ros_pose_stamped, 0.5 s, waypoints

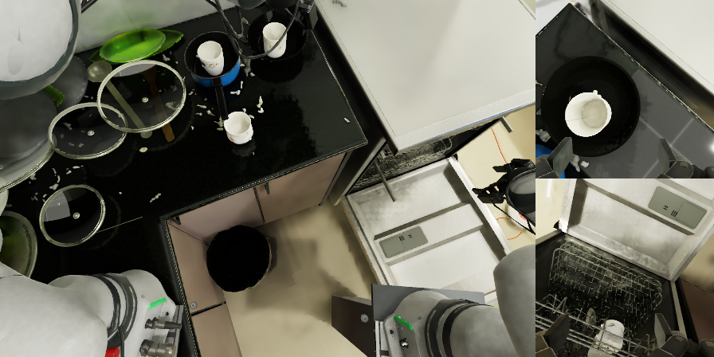R 397 -589 -158, 35 15 -93, -73 67 -16, 89. L 655 17 143, 24 -10 -96, -42 -91 -1, 89. Camera 66 -2 718, 32 6 -94, 7 -100 -4
right_pose: {position: {x: 0.3970, y: -0.5892, z: -0.1577}, orientation: {x: -0.407, y: 0.893, z: -0.002, w: 0.193}}
right_gripper: {position: 0.0892}
left_pose: {position: {x: 0.6549, y: 0.0169, z: 0.1430}, orientation: {x: 0.968, y: -0.213, z: 0.131, w: 0.024}}
left_gripper: {position: 0.0892}

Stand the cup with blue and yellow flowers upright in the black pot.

right_pose: {position: {x: 0.3968, y: -0.5893, z: -0.1578}, orientation: {x: -0.407, y: 0.893, z: -0.002, w: 0.193}}
right_gripper: {position: 0.0889}
left_pose: {position: {x: 0.6445, y: 0.0210, z: 0.1478}, orientation: {x: 0.969, y: -0.212, z: 0.125, w: 0.028}}
